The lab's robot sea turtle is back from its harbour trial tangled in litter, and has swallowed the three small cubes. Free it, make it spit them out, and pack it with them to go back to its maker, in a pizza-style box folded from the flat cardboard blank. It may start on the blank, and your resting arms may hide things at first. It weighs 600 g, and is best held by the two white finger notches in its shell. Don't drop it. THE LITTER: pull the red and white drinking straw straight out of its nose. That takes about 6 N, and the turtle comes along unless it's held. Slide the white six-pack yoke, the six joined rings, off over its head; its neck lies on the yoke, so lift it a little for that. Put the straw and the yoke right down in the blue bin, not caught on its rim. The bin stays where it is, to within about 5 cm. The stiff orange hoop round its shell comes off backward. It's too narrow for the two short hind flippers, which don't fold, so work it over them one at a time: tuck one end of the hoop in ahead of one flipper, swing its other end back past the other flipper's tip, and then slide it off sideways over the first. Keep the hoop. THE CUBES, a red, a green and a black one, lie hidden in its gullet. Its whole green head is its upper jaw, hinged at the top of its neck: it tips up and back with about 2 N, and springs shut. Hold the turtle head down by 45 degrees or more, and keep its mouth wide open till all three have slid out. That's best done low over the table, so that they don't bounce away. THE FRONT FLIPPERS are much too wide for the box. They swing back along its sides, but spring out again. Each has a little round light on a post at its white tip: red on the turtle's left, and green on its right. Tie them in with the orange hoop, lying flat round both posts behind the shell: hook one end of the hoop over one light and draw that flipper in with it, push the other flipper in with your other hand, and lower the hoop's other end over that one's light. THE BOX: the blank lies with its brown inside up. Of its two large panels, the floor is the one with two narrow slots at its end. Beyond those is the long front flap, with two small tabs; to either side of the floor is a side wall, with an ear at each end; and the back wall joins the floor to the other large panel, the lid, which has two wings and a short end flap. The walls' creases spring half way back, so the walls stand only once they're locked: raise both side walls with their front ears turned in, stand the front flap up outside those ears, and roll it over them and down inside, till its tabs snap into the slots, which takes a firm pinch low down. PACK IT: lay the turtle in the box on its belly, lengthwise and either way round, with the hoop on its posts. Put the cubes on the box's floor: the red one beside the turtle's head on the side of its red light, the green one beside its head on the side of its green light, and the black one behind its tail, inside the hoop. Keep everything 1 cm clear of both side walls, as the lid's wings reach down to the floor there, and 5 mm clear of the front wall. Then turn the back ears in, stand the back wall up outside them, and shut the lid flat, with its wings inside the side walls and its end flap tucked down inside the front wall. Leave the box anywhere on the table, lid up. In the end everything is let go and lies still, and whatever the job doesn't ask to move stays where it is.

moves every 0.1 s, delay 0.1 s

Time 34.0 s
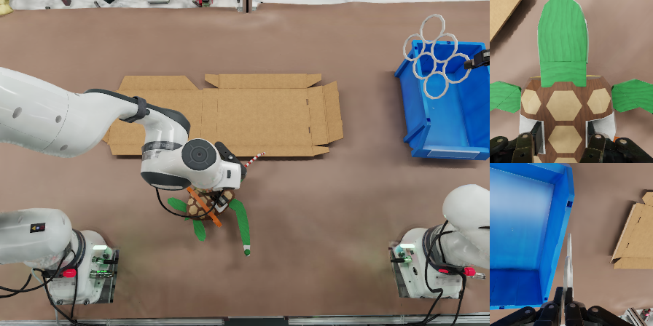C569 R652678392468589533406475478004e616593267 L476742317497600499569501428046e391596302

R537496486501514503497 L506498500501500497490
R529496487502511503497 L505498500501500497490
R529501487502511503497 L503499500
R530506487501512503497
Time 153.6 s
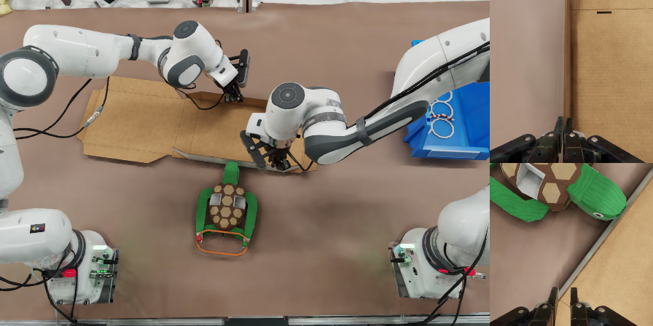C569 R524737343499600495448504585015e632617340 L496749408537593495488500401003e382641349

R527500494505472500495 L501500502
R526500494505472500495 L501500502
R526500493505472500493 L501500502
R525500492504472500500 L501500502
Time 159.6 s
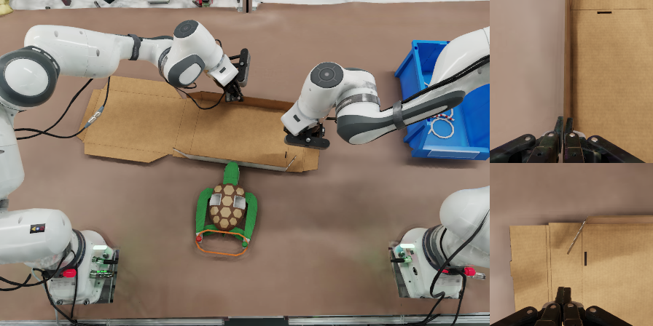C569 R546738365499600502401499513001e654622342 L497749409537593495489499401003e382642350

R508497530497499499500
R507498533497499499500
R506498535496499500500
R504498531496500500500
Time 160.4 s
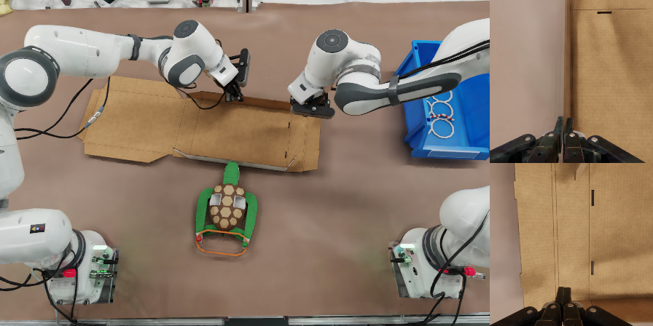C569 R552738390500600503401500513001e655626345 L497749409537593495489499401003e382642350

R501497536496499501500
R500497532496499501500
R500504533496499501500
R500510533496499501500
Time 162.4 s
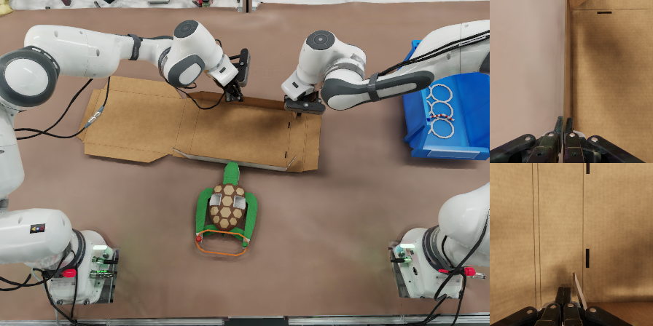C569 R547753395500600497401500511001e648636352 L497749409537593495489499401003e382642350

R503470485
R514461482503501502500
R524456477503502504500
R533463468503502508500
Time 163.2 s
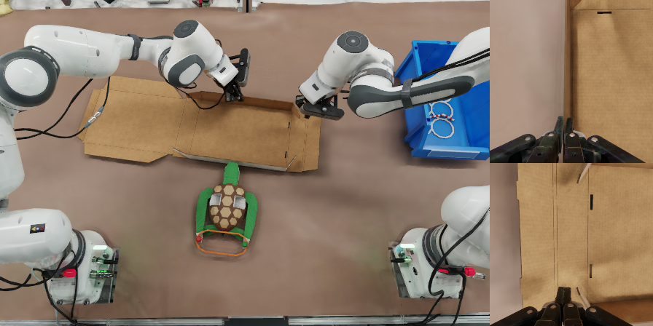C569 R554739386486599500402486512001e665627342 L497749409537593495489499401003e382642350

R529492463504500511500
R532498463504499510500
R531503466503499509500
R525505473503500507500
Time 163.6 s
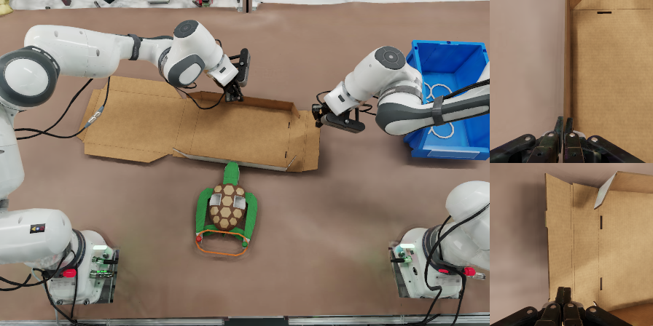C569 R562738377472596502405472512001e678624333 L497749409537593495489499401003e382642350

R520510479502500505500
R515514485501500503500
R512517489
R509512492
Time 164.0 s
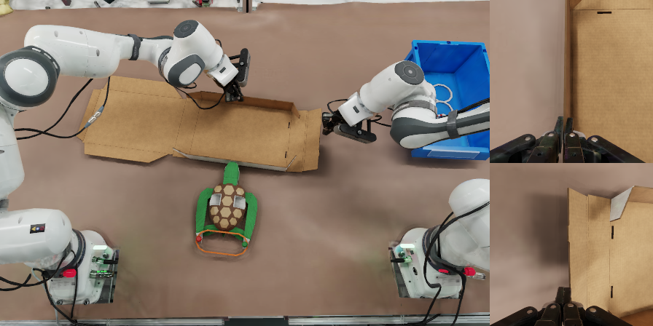C569 R568741372466594503407466512001e684625329 L497749409537593495489499401003e382642350

R506510493
R504509494
R504510494
R504510494
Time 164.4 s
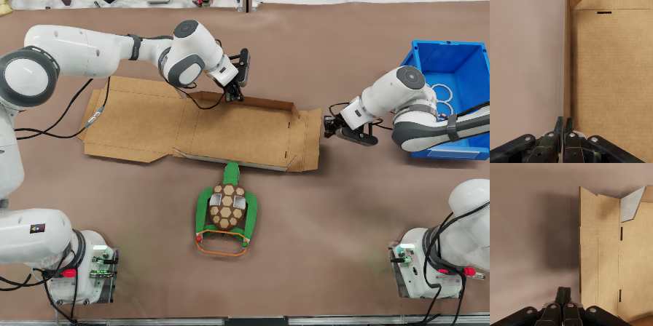C569 R570745372466594503407466511001e685625329 L497749409537593495489499401003e382642350

R504509495
R504509496
R503506497
R503503498
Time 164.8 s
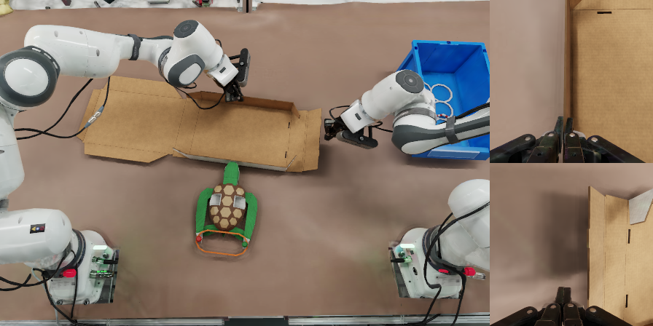C569 R570748371466594502407466510001e684626330 L497749409537593495489499401003e382642350

R502500498
hold
hold
hold
hold
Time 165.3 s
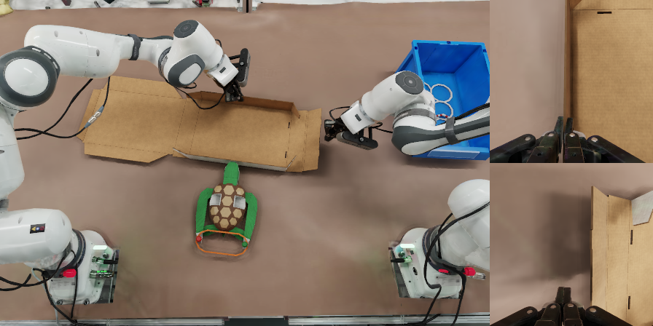C569 R571748371466594502407466511001e684626330 L497749409537593495489499401003e382642350

R502500498
R503501498
R504501498
R504500498
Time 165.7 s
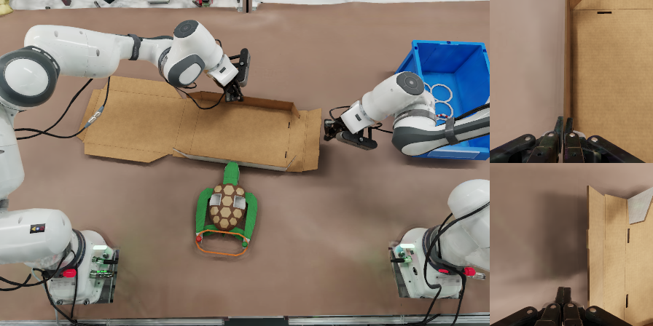C569 R570748371465594503407465512001e684626330 L497749409537593495489499401003e382642350

R503500498
R503500498
R503500498
R503500498
R503500498 L499500498
R503500498 L499500496
R503500498 L499500494
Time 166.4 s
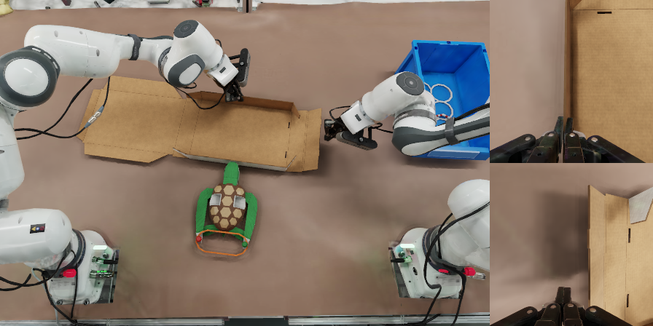C569 R570748371465594503407465512001e683625330 L497749409537593495489499401003e382642350

R502500498 L498500492
L498500492
L498500493
L497500494
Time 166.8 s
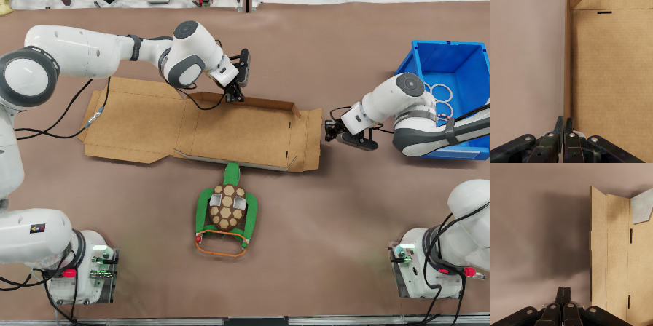C569 R571748370466594504407466512001e682624330 L497749408538592495489499401003e382642350

L496500494
L496500494
L496500494
L496500494
L496500494
L496500495
L495499496
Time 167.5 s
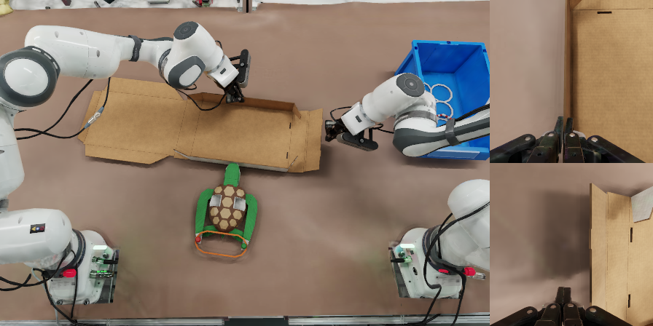C569 R571748370466594504407466512001e682623330 L497749407539592495489499401003e382642350

L495499497
L495499499
L496499499
L496499500
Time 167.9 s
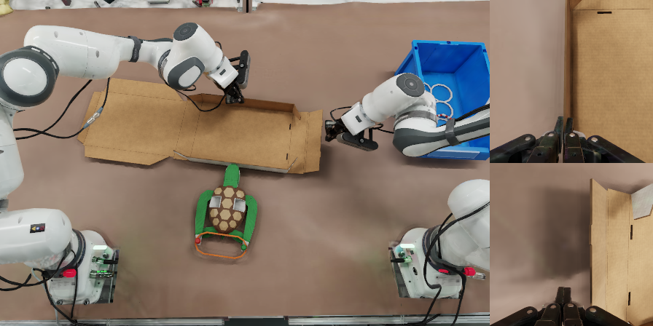C569 R571748370466594504407466512001e682623330 L497749407539592495489499401003e381641350

L496499500
L496499500
L496499500
L496499500
L496499500
L496499501
L497499501
L498500501
L498501501
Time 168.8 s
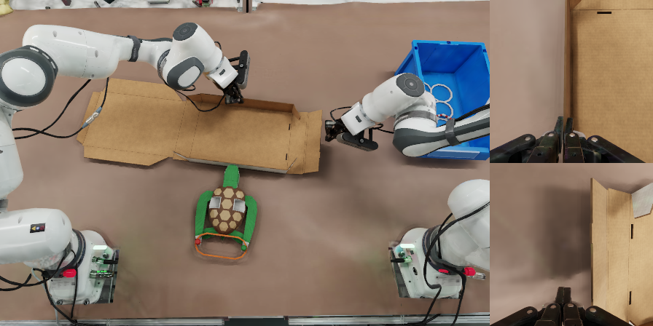C569 R571748370466594504407466512001e682623330 L497749406538592495489499401003e381641349

L498501501
L498501501
L499501501
L499501502
L499501502
L499501502
L499501502
L499501502
L499501502
L499501502
R500503495 L499501502
R499507489 L499501502
R495507487
R492508486501501500500
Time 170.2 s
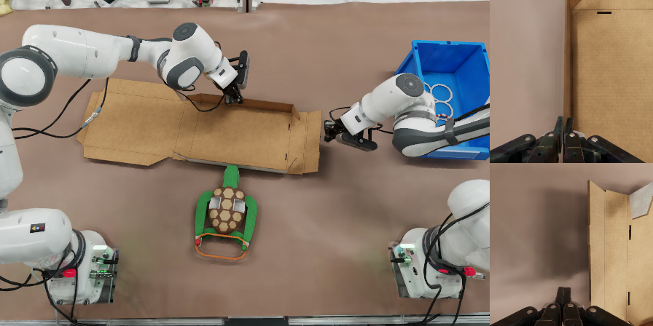C569 R570748369466594503407466512001e682624330 L496749406538592495489499401003e381640349

R488505491
R485503495
R485499500
R484497505503500499500
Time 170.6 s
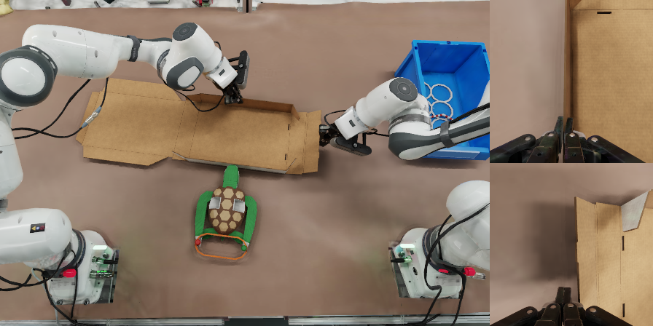C569 R565749365465594502407465514001e679624333 L496749407537593495489499401003e381640349

R484494507503500499500
R484491507503500499500 L502499500
R484489506502500498500 L502499500
R485489506502500497500 L502499500
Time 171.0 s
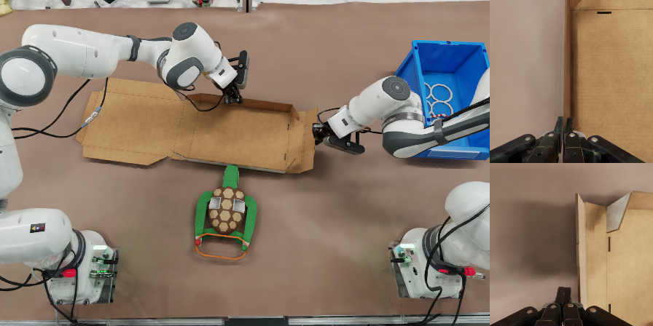C569 R559746367464593503407464512001e675624335 L496749407537593495489499401003e381640349

R485490505501500495500 L502499500
R484491505500501493500 L502499500
R484492504500501492500 L502499499
R483491503500501491500 L502500498
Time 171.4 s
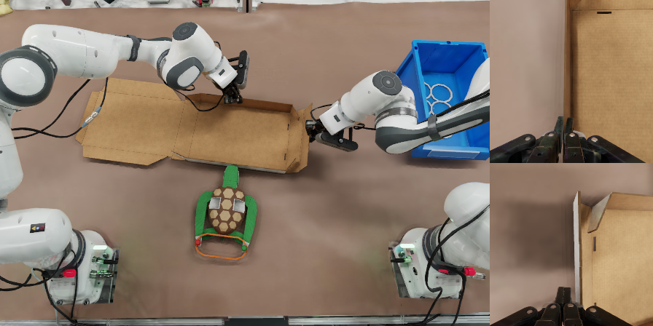C569 R554743367467594502406467512001e672623336 L496749407537593495489499401003e381640349

R483492502500500491500 L501500497
R483492502501501490500 L501500495
R483492503501501490500 L501500494
R483492503501501490500 L501500493
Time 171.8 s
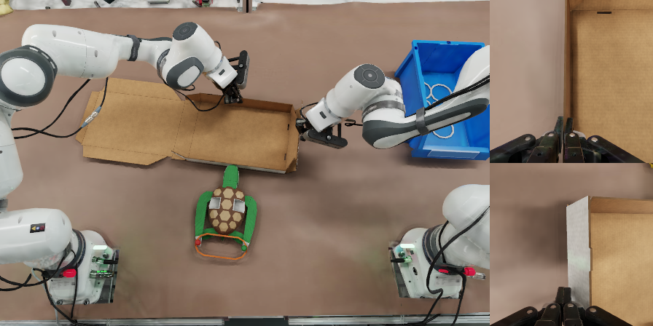C569 R548741367474596501404474513001e666623339 L496749407537593495489499401003e381640349

R486494503501501489514 L500500492
R489496503502501489507 L500500490
R492498504502501489515 L500501489
R494499504502501489500 L500501489
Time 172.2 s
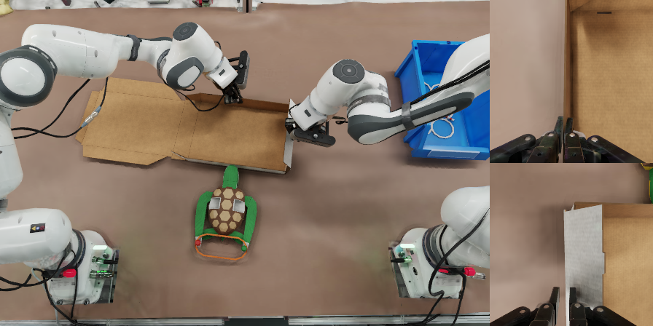C569 R541739365482598499402483513008e658623342 L496749406537593495488500401003e381640349

R497501505502501490521 L500501489
R499504505503501492515 L500500489
R501508506503501494530 L500500489
R503510505503501495519 L500500489
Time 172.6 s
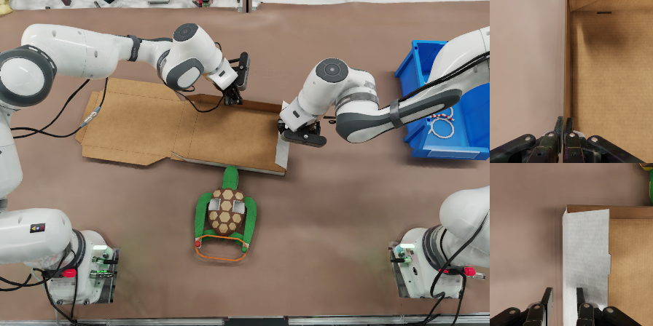C569 R538739364488599498401488512029e653623343 L496749405536593495488500401003e381639349

R506512505503501496526 L499500488
R508512505503502496514 L499500488
R509512505504502497516 L499500488
R509512505504501497508 L499500488
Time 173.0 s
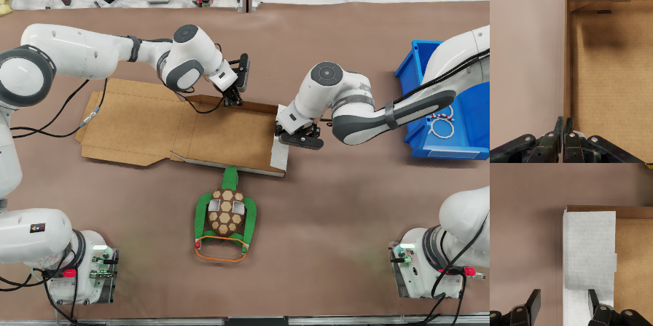C569 R538742363489599497401490513055e651623344 L496749404536593495487500401003e381639348

R510513505504501498513 L499500488
R510514504505500498507 L499500488499498498497
R508515504505500498500e490493496 L498500487499497498497
R504516504505500498500 L498499487499497498497
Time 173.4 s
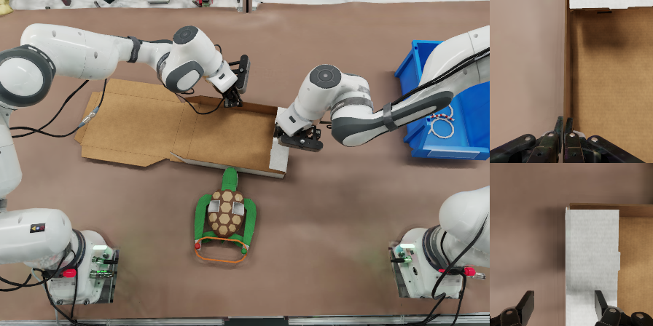C569 R539745362490599496401491513069e649624345 L496749403536593495487500401003e381638348

R502517506506500498494 L498499488499497498497
R499517508506500498494 L498499490499497499497
R500517510506500498486 L498499491499497499497
R502517511506500498491 L498499492499497499497
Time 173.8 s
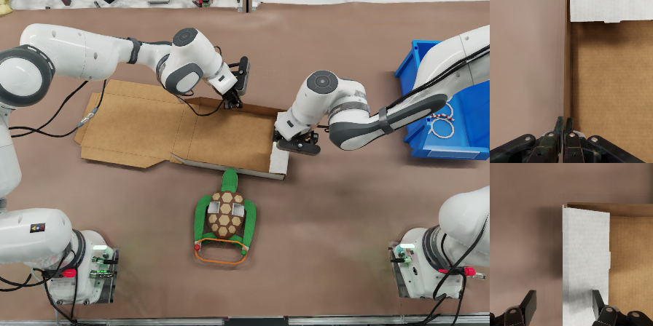C569 R537749360491599496401491513063e647625346 L496749402537593495486500401003e381638348

R504517511505500499484 L498499493499497499497
R507517511505500499491 L499499493499497499497
R508516511505500499492 L499499493499497499497
R509514510504500499500 L499499493499497498497
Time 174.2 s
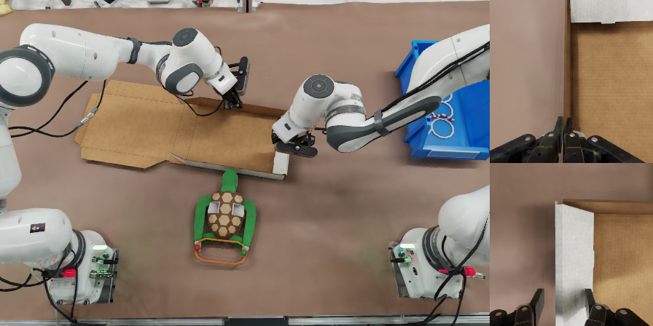C569 R536751361490600497401491513047e644625346 L496749402536593495487500401003e381638348

R509515510503500495489 L499499493499497498497
R509515509503500492489 L499499493499497498497
R509516509502500489489 L499499493499497499497
R509514508502500490500 L498499494499497499497
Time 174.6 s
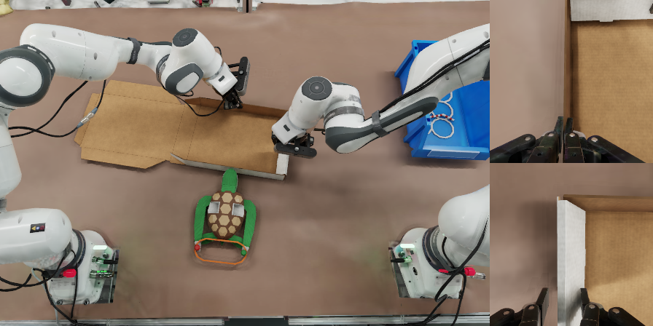C569 R537753361493600498401493512036e643626347 L496749401537593495487500401003e381637348

R509511508502501493500 L498498494
R509509507501501496500 L498498495
R511508507501501497500 L498498496
R511507507501501497500 L498499496
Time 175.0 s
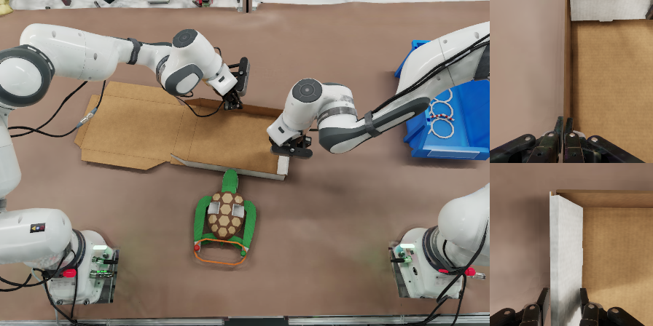C569 R536755361497600499401498512036e639627347 L496749401537593495487500401003e381637348

R511507506501501497500 L498499496
R511507506501501497500 L498498496
R511507506501501497500 L498499496
R511507506501501497500 L498499496
R511507506501501497500 L498499496
R509506506501501497500 L498498496
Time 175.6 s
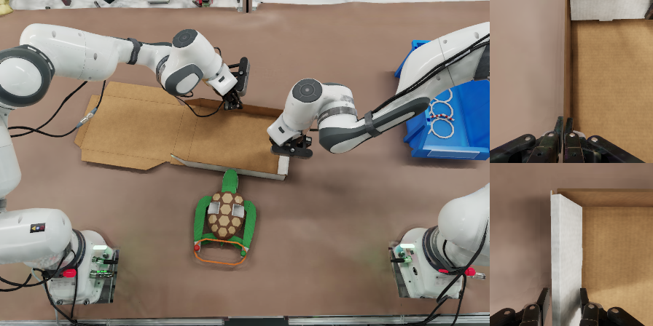C569 R537755362498600499401498512036e639627347 L496749401537593495487500401003e381637348

R507504505 L498498496
R504502504 L497498497
R502501503 L497499497
R501500503 L497499497
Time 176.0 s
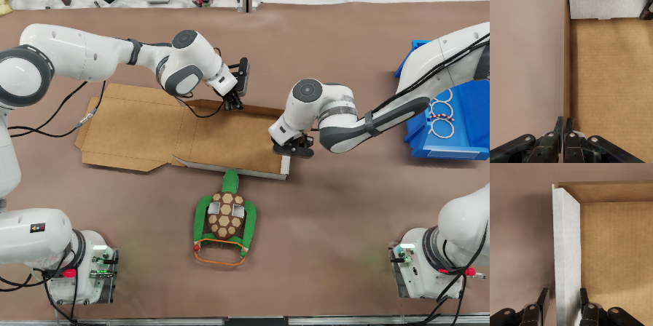C569 R539756362500600498401500513036e639627348 L496749401537593496488500401003e381637348

R501500503 L497499497
R501500503 L497499497
R501500503 L497499497
R501500503 L497499498
R500500503 L497499498
R500500502 L498499498
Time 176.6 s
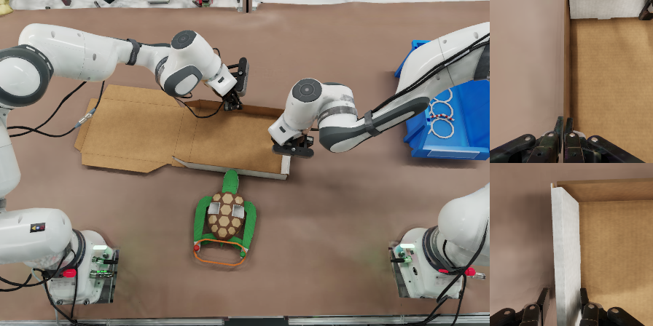C569 R539756363500600499401500513036e639627348 L496749400538593496489500401003e381637348

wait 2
R501500502
R501500502
R501500502
R501500502501500500465
